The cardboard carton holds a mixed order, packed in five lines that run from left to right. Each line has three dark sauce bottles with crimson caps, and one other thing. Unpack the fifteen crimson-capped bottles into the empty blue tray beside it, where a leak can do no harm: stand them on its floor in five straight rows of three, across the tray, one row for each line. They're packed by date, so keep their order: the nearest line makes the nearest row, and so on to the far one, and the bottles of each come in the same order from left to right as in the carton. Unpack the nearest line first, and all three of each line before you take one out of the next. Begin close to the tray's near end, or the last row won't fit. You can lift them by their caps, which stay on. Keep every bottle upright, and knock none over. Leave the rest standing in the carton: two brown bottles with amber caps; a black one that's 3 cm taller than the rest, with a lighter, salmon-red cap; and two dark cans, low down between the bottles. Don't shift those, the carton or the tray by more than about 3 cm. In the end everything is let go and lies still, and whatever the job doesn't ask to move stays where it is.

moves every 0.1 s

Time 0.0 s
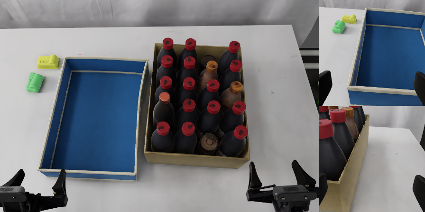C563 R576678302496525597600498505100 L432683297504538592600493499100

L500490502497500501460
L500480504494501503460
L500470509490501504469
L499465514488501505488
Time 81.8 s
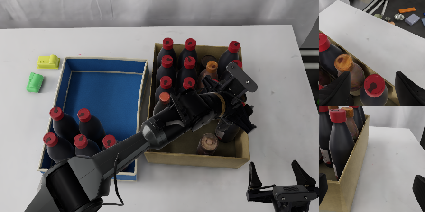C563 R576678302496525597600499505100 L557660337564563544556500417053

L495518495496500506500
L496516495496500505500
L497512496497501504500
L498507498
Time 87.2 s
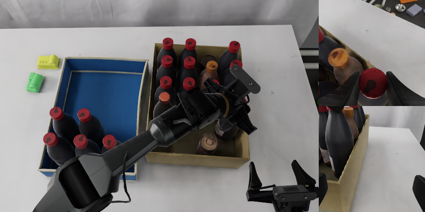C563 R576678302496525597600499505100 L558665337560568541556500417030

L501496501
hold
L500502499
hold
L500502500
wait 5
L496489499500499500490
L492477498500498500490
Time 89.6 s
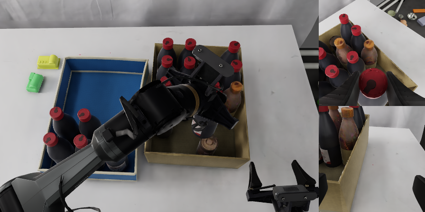C563 R576678302496525597600499505100 L533634327553568551571498429030

L459497490500493503490
L460496492500493502490
L459497494500492502490
L457498496500492502490
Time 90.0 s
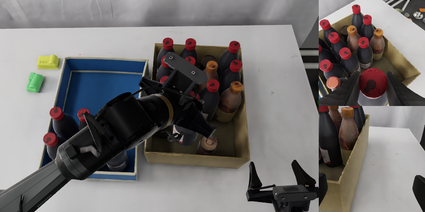C563 R576678302496525597600499505100 L520632322549569554575498434030

L455501501500492503490
L454502505500492503490
L454504510501492503490
L455505514501492503490
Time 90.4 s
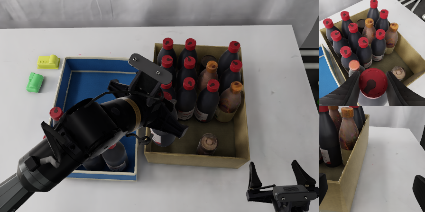C563 R576678302496525597600499505100 L506630321544569557581497441030

L457507518501492503490
L460508520502493502490
L462512520502494502490
L464516521501494501490
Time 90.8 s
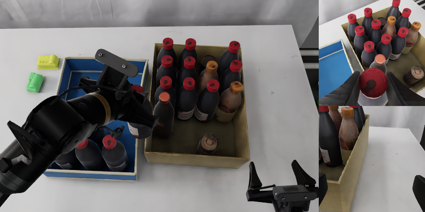C563 R576678302496525597600499505100 L492632326539568562585499448030

L467523519501494501490
L469528518501494501490
L473533514500494502490
L475536512500494502490
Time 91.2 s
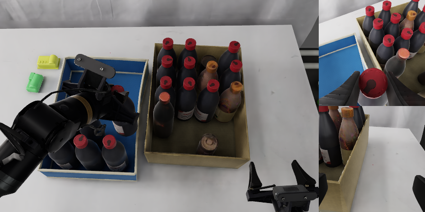C563 R576678302496525597600499505100 L481641330535567565589499454030

L480538508499494502490
L483540506499493502490
L488542504500493501490
L491542504501494501490
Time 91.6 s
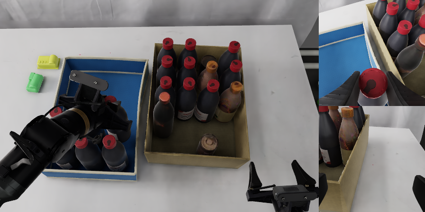C563 R576678302496525597600499505100 L476654331530568567592498461030

L494529504501496502490
L497525503
L499524503501498501490
L500526502
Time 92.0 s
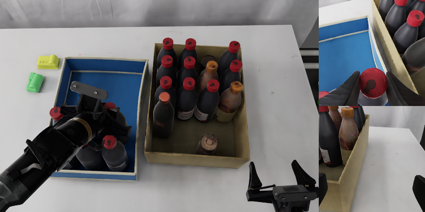C563 R576678302496525597600499505100 L475661331527567569593498465030

L500523502
L500520502
L500519503499500503490
L500519503499500503490
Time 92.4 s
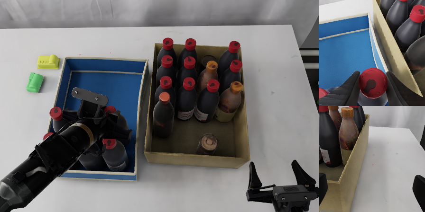C563 R576678302496525597600499505100 L475665331527566570594497466030

L500519503498500504490
L499519503498501504490
L499519502498501504490
L499520502498501504490
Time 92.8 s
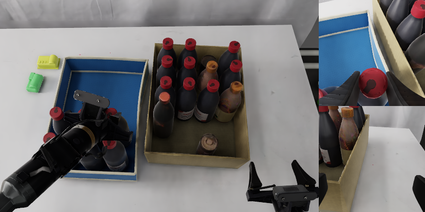C563 R576678302496525597600499505100 L475668331528566570594497465030

L499517502498500504490
L498514503498500504490
L499511503499500503490
L499511502499500503490
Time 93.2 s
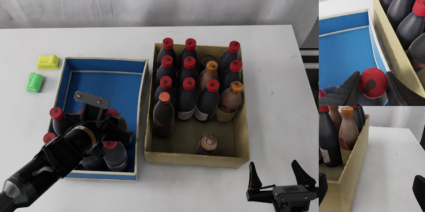C563 R576678302496525597600499505100 L475669331528566570594497466030

L499511502498500504490
L498511502498501504490
L498509501498501503490
L498505501
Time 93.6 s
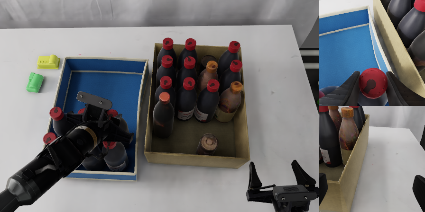C563 R576678302496525597600499505100 L475671331527567569593499464030

L499503500
L499502500
hold
hold
hold
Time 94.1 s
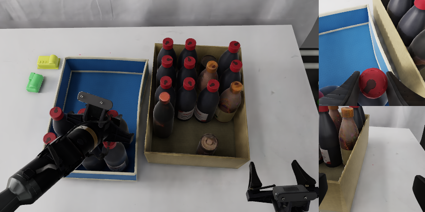C563 R576678302496525597600499505100 L475672331527568568593499464030

hold
hold
hold
L499500500500499501524
L500500500500499501524
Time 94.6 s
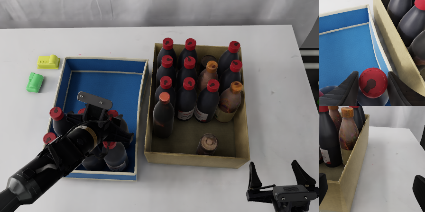C563 R576678302496525597600499505100 L475671332527567569594499465042

L499492498500500501519
L497488495499501501500
L501487499498507502500
L505490504497512503500
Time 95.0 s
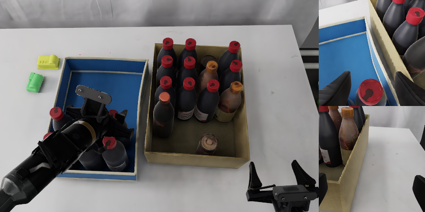C563 R576678302496525597600499505100 L477664333531564570592499460053

L511497510496517504500
L516505513495520505500
L520512514495522505500
L522515513494523505500
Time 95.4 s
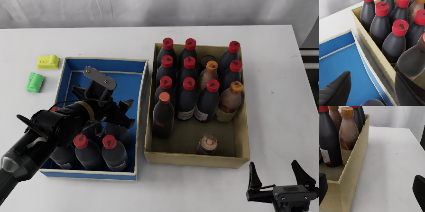C563 R576678302496525597600499505100 L482660340543565563581502442053

L523515513494523504500
L523514512494523503500
L524514511495523502500
L525514510495524502500
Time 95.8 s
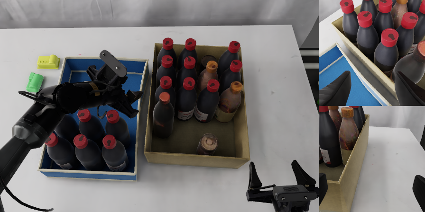C563 R576678302496525597600499505100 L488661347555566551565504424053

L526513509495524502500
L526513507494524502500
L526513505494524502500
L525513503494524501500
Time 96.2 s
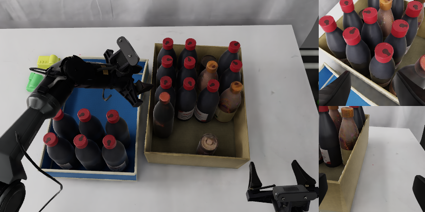C563 R576678302496525597600499505100 L496661354564567537546505411053

L518512498494518501500
L517512495494516501500
L516511494494514500500
L517510493494514500500
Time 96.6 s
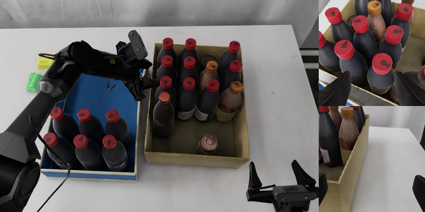C563 R576678302496525597600499505100 L501662357569567527532505405053

L514511492494513500500
L513511490494512501500
L512511489494511501500
L512510489494510501500
